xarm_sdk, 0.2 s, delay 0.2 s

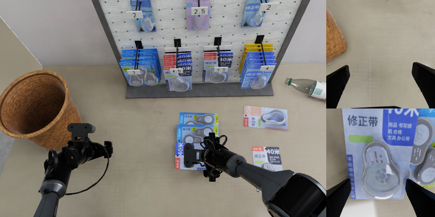R 291 -57 33, 29 2 -96, 96 0 29, 88. L 282 342 144, 55 1 -84, 1 -100 0, 99. Camera 4 -2 927, 48 13 -87, 8 -99 -11
right.set_servo_cartesian([291.0, -57.1, 33.1, 163.3, -1.2, 90.6])
right.set_gripper_position(753)
left.set_servo_cartesian([282.3, 341.9, 144.0, -180.0, -33.3, 0.7])
left.set_gripper_position(844)

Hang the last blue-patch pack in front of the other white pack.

right.set_servo_cartesian([290.3, -59.3, 29.4, 164.1, -0.9, 90.2])
right.set_gripper_position(756)
left.set_servo_cartesian([282.5, 341.7, 144.1, -180.2, -33.3, 0.9])
left.set_gripper_position(850)
